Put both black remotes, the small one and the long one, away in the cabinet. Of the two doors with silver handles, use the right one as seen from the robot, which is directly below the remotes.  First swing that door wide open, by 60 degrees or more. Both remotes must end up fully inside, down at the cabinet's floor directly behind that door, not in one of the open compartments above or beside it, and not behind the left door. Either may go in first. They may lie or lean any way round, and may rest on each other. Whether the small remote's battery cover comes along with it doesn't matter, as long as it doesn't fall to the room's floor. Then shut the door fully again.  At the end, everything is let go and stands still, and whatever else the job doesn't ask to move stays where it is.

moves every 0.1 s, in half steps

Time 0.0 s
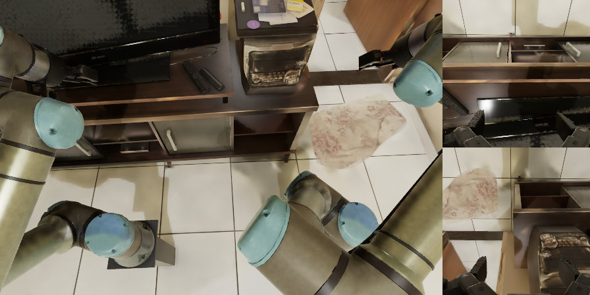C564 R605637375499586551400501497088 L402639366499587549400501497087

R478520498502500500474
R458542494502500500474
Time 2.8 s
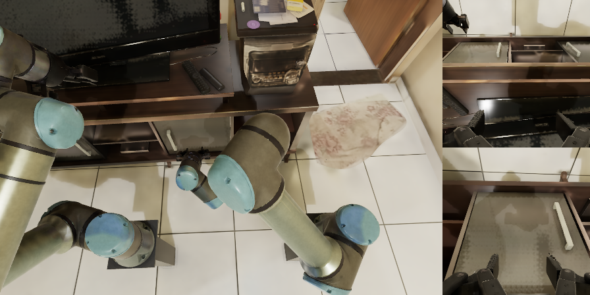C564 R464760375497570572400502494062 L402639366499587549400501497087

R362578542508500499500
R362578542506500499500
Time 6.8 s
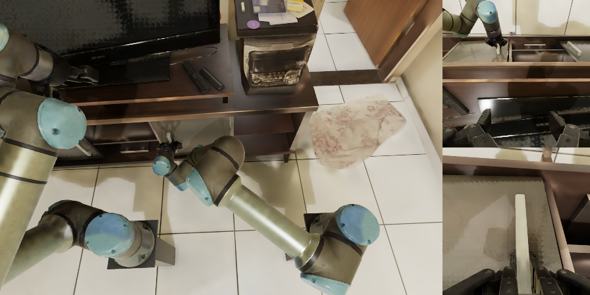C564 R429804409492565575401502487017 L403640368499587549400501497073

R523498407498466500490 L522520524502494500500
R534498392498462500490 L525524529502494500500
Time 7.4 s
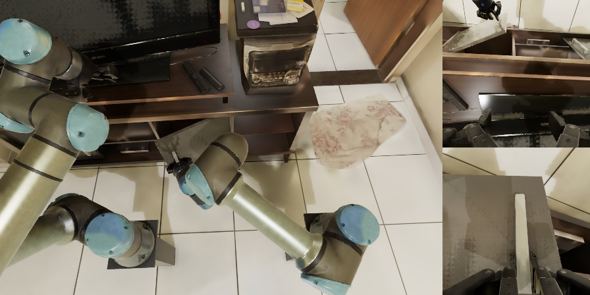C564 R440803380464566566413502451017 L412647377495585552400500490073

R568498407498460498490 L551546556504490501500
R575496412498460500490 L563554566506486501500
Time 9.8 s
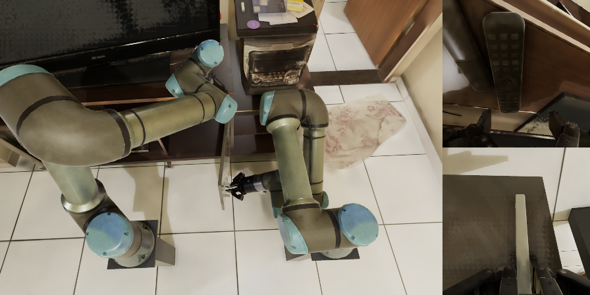C564 R503801342426567508489499401017 L467695435468575558412500452073

R498496500
R498496500
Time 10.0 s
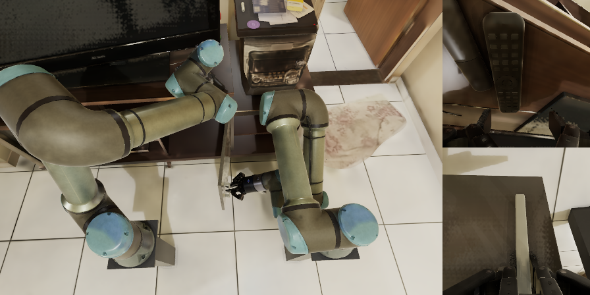C564 R503801342426567508489499401017 L467694435468575558412500452073

R498496500
R498496502
R510498502500496500490 L505504505
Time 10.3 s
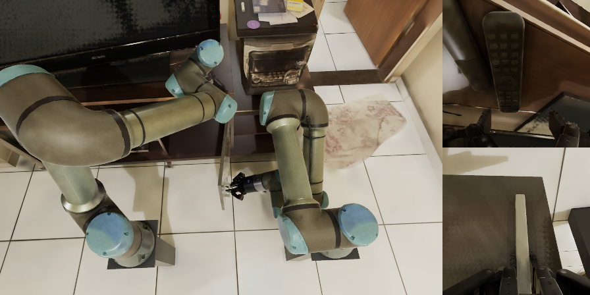C564 R503801342426567507489499401017 L467694435468575558412500452073

R522500502500492502490 L512508512500498500500
R520500502502494502490 L517514517
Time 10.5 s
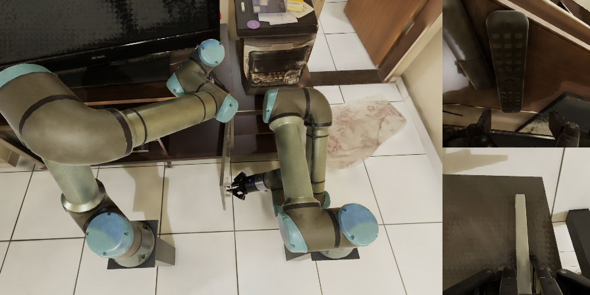C564 R505801342425566505492499400017 L468695436468575558413500452073

R510500502 L519516520502496500500
L512512512
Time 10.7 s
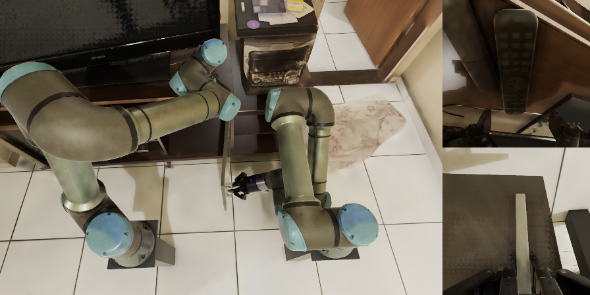C564 R505800342425566505492499400017 L469696437467575558413500451073

L507506505
hold
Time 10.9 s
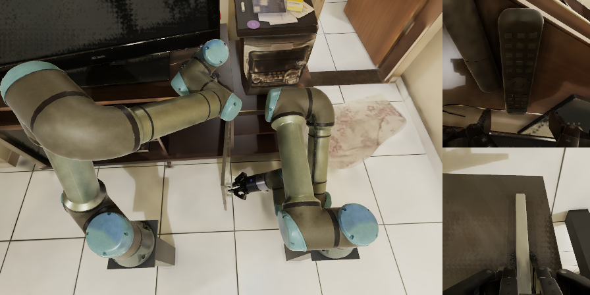C564 R505800342425566505492499400017 L469696438467574558413500450073

hold
L491526519
L481550537
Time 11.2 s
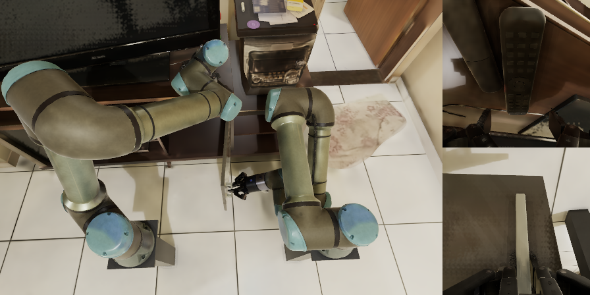C564 R505800342425566505492499400017 L469699440467574558413500450073

L473564548
L478556545
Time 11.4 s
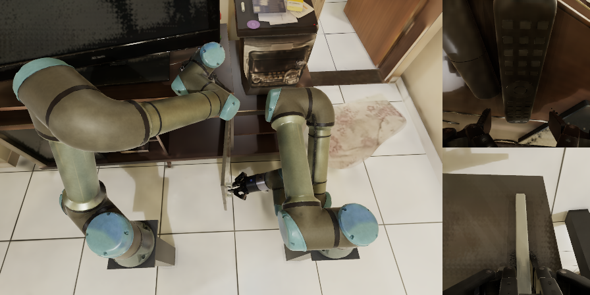C564 R505800342425566505492499400017 L467703443467574558413500450073

L481544535
L484536530
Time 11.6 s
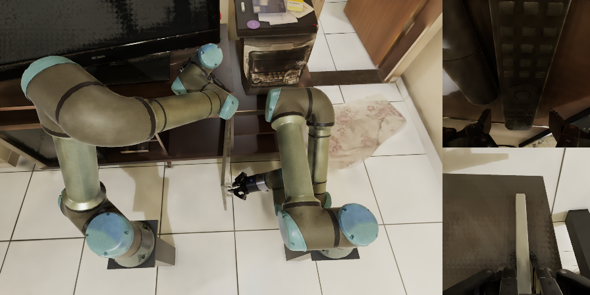C564 R505800342425566505492499400017 L465708447467574558413500450073

L493520517
L497510508
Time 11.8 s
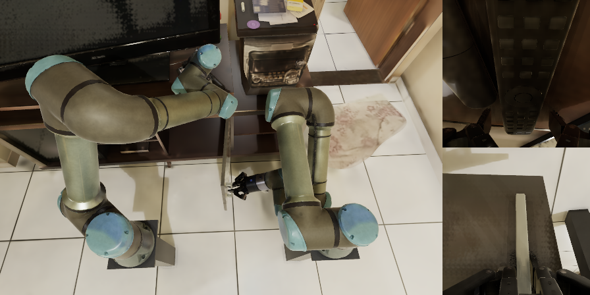C564 R505800342425566505492499400017 L464710449467574558413500450073

hold
hold
hold
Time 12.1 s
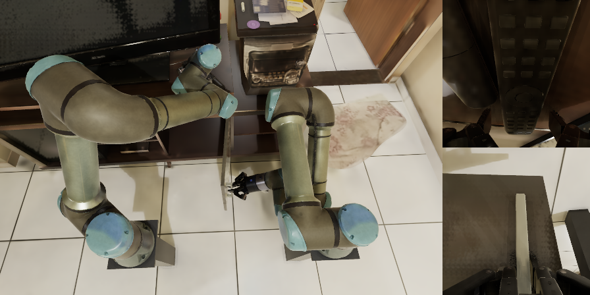C564 R505800342425566505492499400017 L464710449467574558413500450073

L500502500500500500460
L500502500500500500460
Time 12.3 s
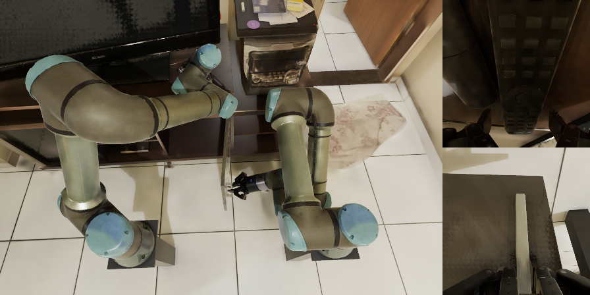C564 R505800342425566505492499400017 L464710449467574558413500450066

L500502500500500500460
L500502500500500500460
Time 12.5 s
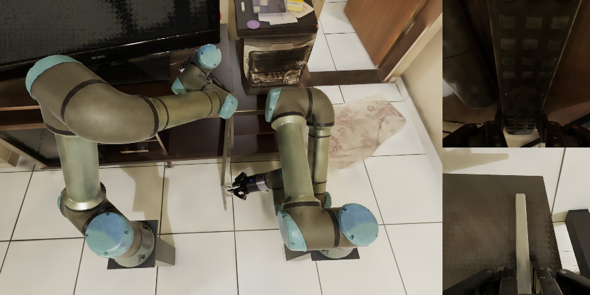C564 R505800342425566505492499400017 L464710449467574558413500450042

L500502500500500500460
L500502500500500500460
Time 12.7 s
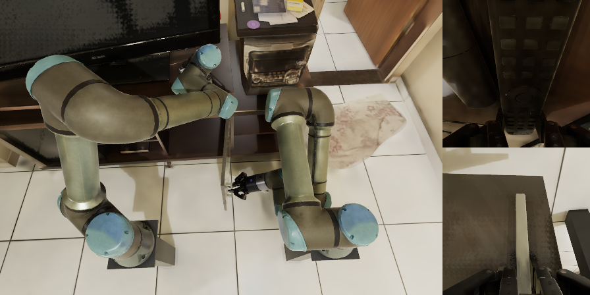C564 R505800342425566505492499400017 L464710449467574558413500450040

L500502500500500502460
L500502500500500502460
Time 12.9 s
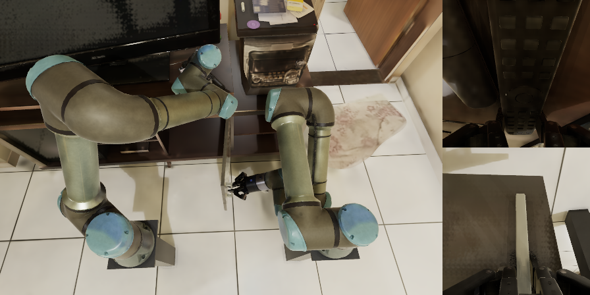C564 R505800342425566505492499400017 L464710449467574558413500450040

hold
hold
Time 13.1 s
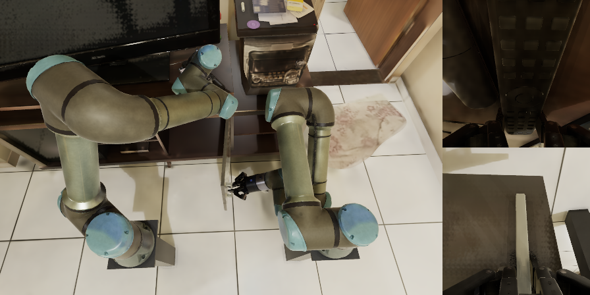C564 R505800342425566505492499400017 L464710449467574558413500450040

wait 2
L501482492
L501462486
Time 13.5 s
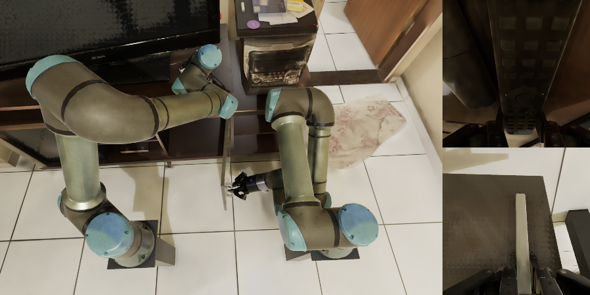C564 R505800342425566505492499400017 L464709448466574558413499450040

L498436465
L495424450500502498490
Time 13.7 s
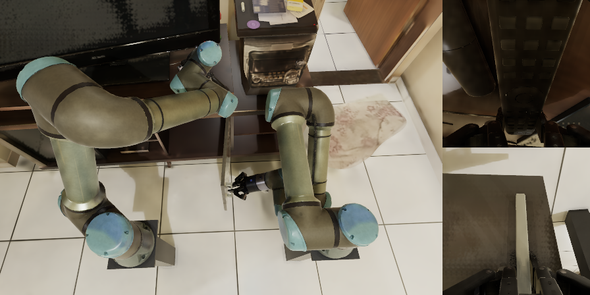C564 R505800342425566505492499400017 L464705447466574558413499450040

L485444404500508498490
L477472372500514498490
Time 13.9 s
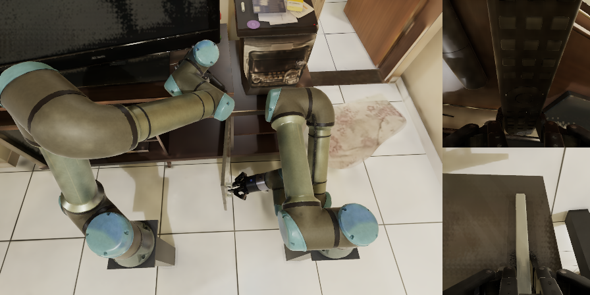C564 R505800342425566505492499400017 L462698436468574559412500453040

L469496346500518500490
L469496346500518500490
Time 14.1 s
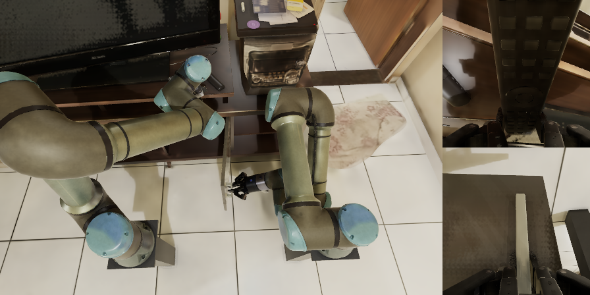C564 R505800342425566505492499400017 L460698426471575560410500456040

L469502346500518500490
L469504348502518498490
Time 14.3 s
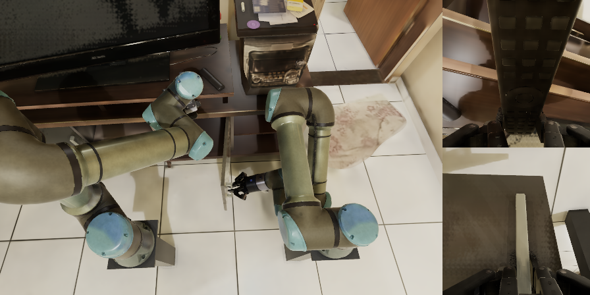C564 R505800342425566505492499400017 L457699412474575561408499462040

L467536360500520498490
L464564372498520498490
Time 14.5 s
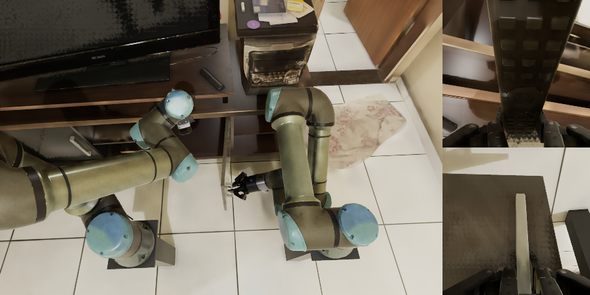C564 R505800342425566505492499400017 L453702395479575563405500469040

L467610415494518499490
L471632450494514497490
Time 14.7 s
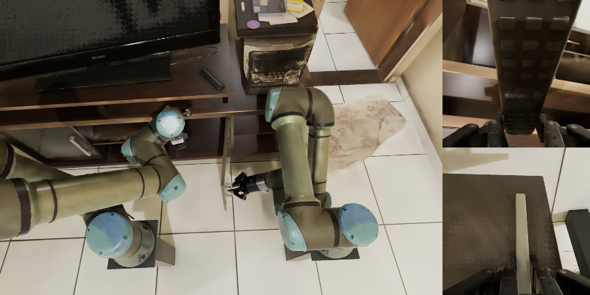C564 R505800342425566505492499400017 L450709388482576563404500473040

L473654483492512499490
L473656491492512499490
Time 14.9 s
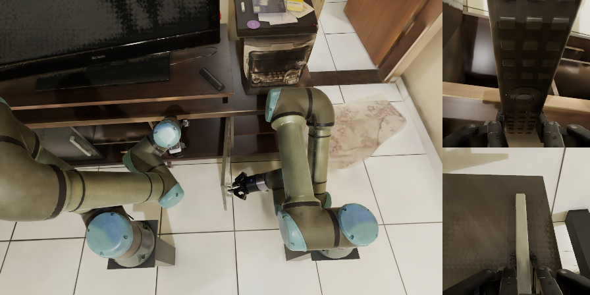C564 R505800342425566505492499400017 L447727386486577562403500478040

L475658502492512499490
L475658506492510499490
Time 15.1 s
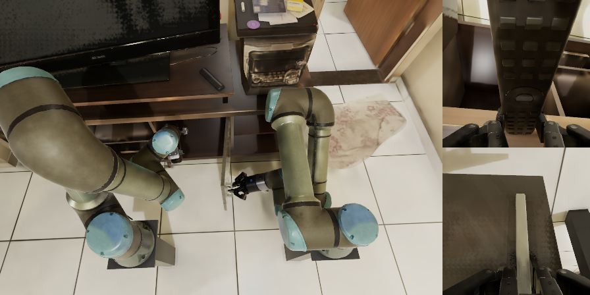C564 R505800342425566505492499400017 L446737386488579561402500481040

L476656522494508499490
L477654535494508499490
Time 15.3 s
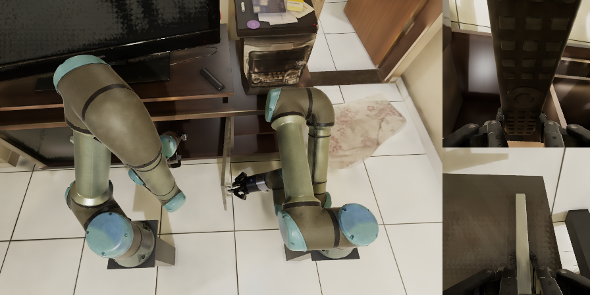C564 R505800342425566505492499400017 L443755388490580559401500484040

L483644560498508500490
L485638572500508500490
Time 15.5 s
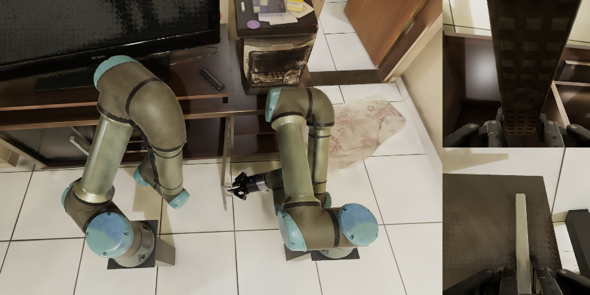C564 R505800342425566505492499400017 L441768393492581558401500486040

L489628594502506500490
L489622604502504500490
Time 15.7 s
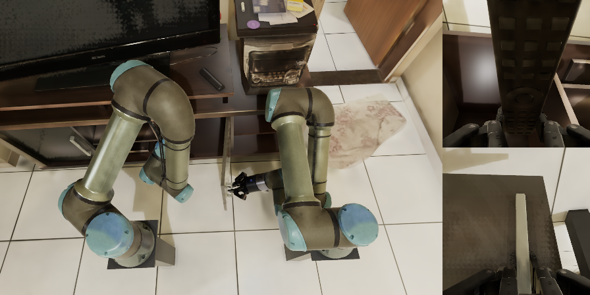C564 R505800342425566505492499400017 L440777399493581559401500488040

L493612615504504501490
L493608619506504501490
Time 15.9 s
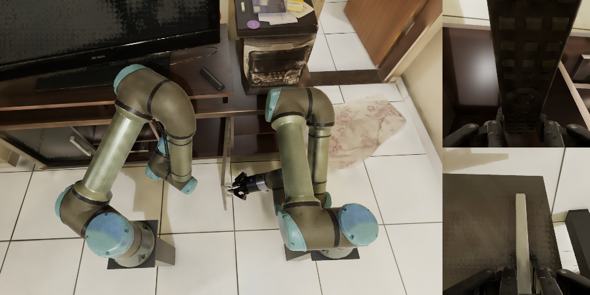C564 R505800342425566505492499400017 L440790412493580560401500490040

L495606619506502499490
L492606621506502499490
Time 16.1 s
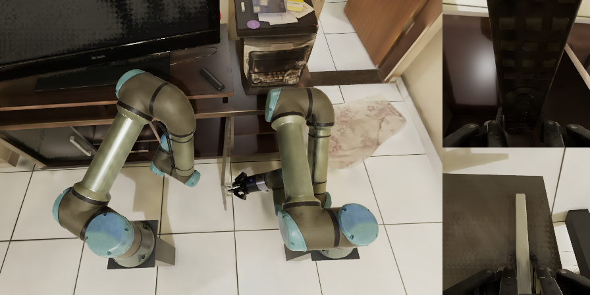C564 R505800342425566505492499400017 L439800423494579562400500490040

L493608619
L492606621506504501490
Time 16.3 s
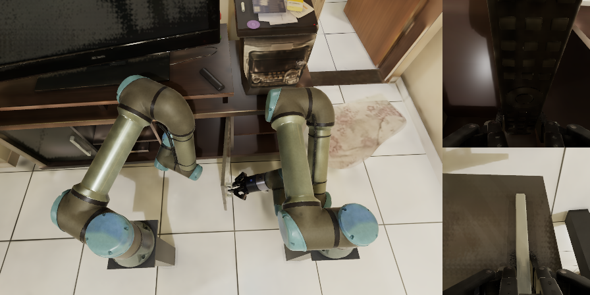C564 R505800342425566505492499400017 L438810434495578563400500491040

L493606619
L493608619506504501490
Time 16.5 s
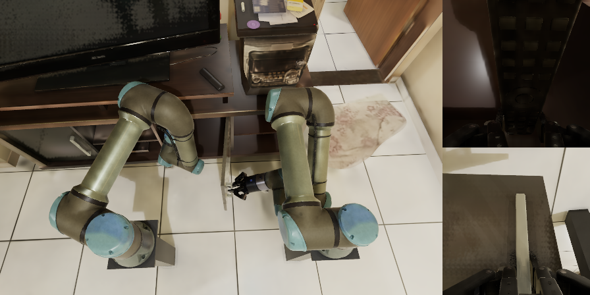C564 R505800342425566505492499400017 L438819444495577564400500492040

L493608619
L493608619506504501490
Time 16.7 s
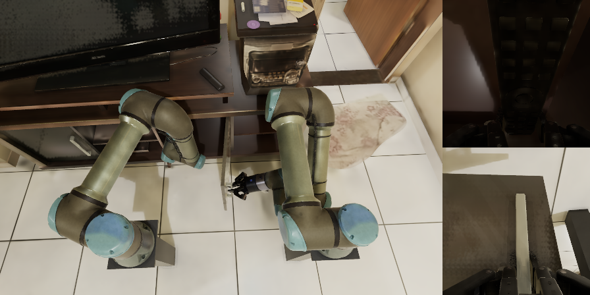C564 R505800342425566505492499400017 L437827453495576565400500493040

L494602599
L495598580
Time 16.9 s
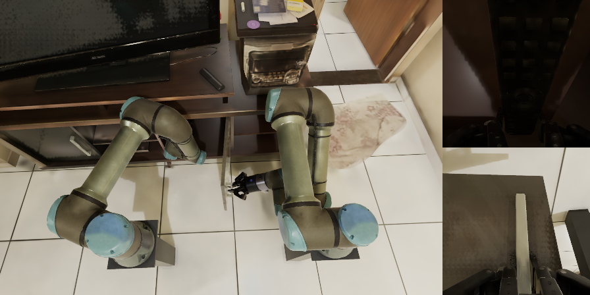C564 R505800342425566505492499400017 L437838464496575566400500494040

L497582550
L497568536
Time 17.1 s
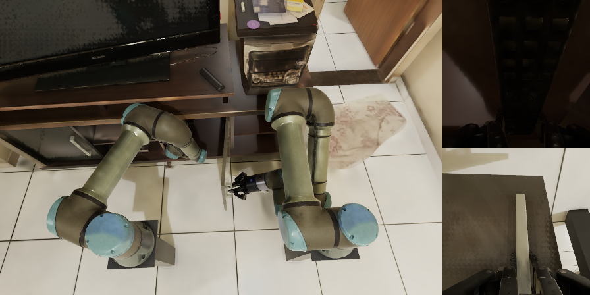C564 R505800342425566505492499400017 L436845468496575566400500494040

L499550518
L499540516
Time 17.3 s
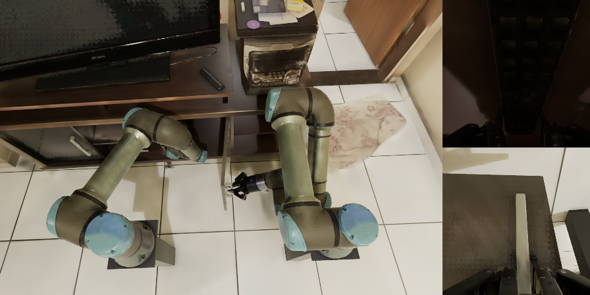C564 R505800342425566505492499400017 L436851470496575566400500494040

L501520508
L499508506
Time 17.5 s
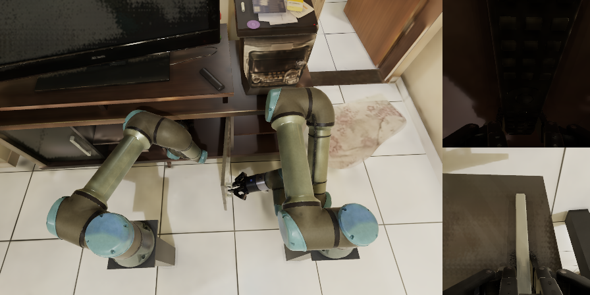C564 R505800342425566505492499400017 L436852471496575566400500494040

hold
hold
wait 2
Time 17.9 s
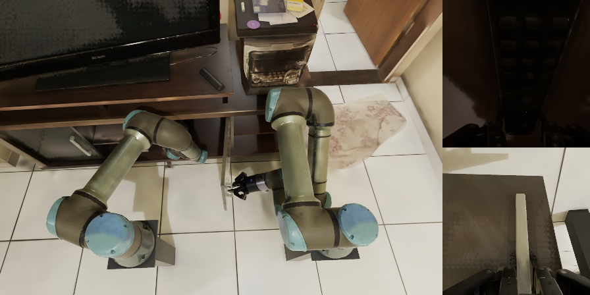C564 R505800342425566505492499400017 L436852471496575566400500494040

L502498500502500500532
L500498500502500500532
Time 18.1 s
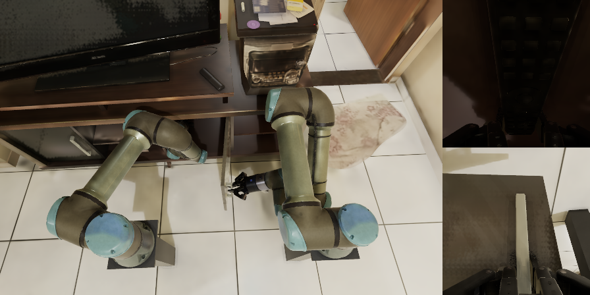C564 R505800342425566505492499400017 L436852471496575566400500494042

L502480488502500500532
L502464478500500500526
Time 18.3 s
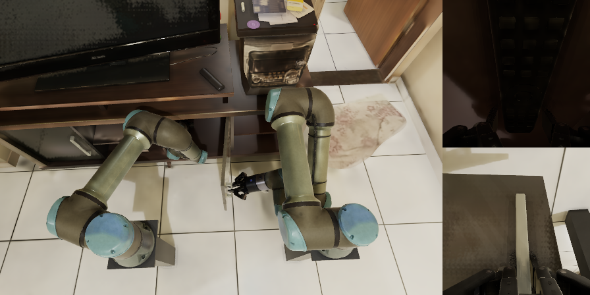C564 R505800342425566505492499400017 L436851470496575567400500494064

L504434458500500500514
L507416452
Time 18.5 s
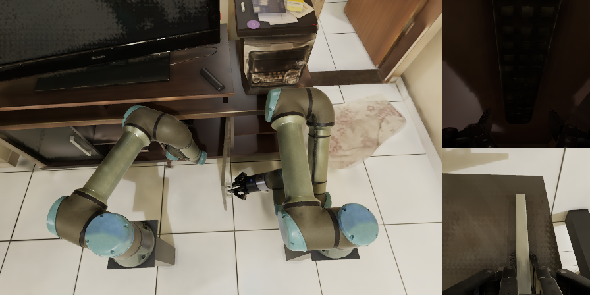C564 R505800342425566505492499400017 L436845466496575566400500494071

L510396423
L515384407498498500500
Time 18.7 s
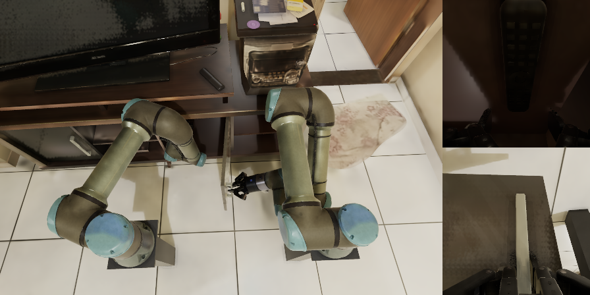C564 R505800342425566505492499400017 L437836459496575566400500494071

L519382386496496499500
L520388382496496499500
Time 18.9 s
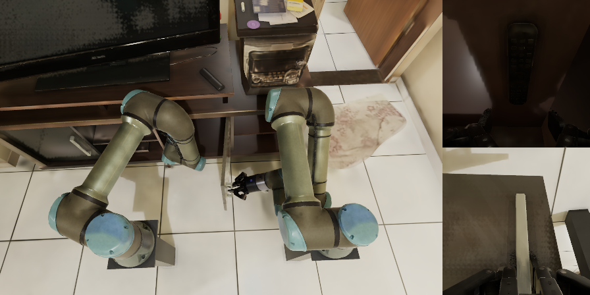C564 R505800342425566505492499400017 L438826448495576565400500493071

L523394374496496499500
L521396374494496499500
